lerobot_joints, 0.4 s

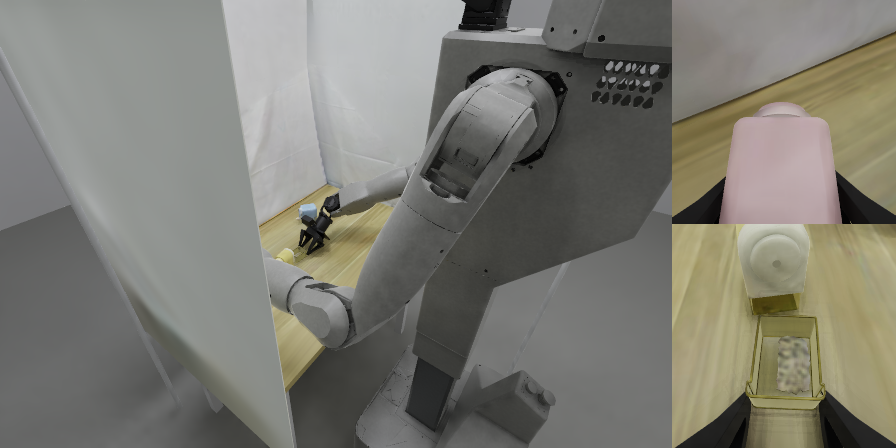R joints -34 -24 62 56 -19 7 50, 583 17 22, 3 84 -54, 100 -3 0, 43. L joints 16 23 -15 -69 12 23 24, 723 260 90, 72 -38 -58, -46 -89 0, 54. Torso joints -205. Base. Head 0 64. Camera -123 733 826, 50 -65 -57, -79 -61 0
{"right_j1.pos": -34.3, "right_j2.pos": -24.1, "right_j3.pos": 62.4, "right_j4.pos": 56.3, "right_j5.pos": -19.3, "right_j6.pos": 7.0, "right_j7.pos": 49.6, "right_grip.pos": 47, "left_j1.pos": 15.8, "left_j2.pos": 23.3, "left_j3.pos": -15.2, "left_j4.pos": -68.7, "left_j5.pos": 12.4, "left_j6.pos": 22.9, "left_j7.pos": 24.4, "left_grip.pos": 60, "t1.pos": -205.0, "forward.pos": 0.0, "left.pos": 0.0, "turn_left.pos": 0.0, "pan.pos": 0.0, "tilt.pos": 64.4}

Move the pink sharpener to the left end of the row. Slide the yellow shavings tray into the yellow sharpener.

{"right_j1.pos": -34.3, "right_j2.pos": -24.1, "right_j3.pos": 62.4, "right_j4.pos": 56.3, "right_j5.pos": -19.3, "right_j6.pos": 7.0, "right_j7.pos": 49.6, "right_grip.pos": 36, "left_j1.pos": 16.2, "left_j2.pos": 22.0, "left_j3.pos": -15.2, "left_j4.pos": -64.6, "left_j5.pos": 11.2, "left_j6.pos": 19.9, "left_j7.pos": 24.6, "left_grip.pos": 48, "t1.pos": -205.0, "forward.pos": 0.0, "left.pos": 0.0, "turn_left.pos": 0.0, "pan.pos": 0.0, "tilt.pos": 64.4}
